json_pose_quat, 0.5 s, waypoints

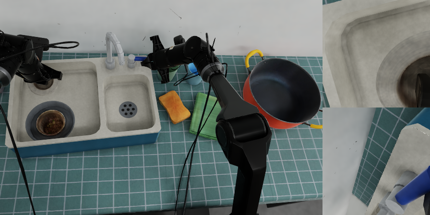R 512 -79 155, 35 55 -76, -78 -28 -56, 0. L 450 234 136, 22 -3 -98, -14 -99 0, 10. Camera 7 -5 866, 43 -15 -89, -6 -99 13
{"right": {"position": [0.512, -0.079, 0.155], "rotation": [0.347, -0.800, 0.489, -0.005], "gripper": 0.000}, "left": {"position": [0.450, 0.234, 0.136], "rotation": [0.008, 0.992, -0.067, 0.111], "gripper": 0.010}}

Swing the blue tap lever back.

{"right": {"position": [0.530, -0.087, 0.153], "rotation": [0.345, -0.798, 0.494, -0.013]}, "left": {"position": [0.449, 0.236, 0.135], "rotation": [0.006, 0.992, -0.067, 0.110], "gripper": 0.000}}
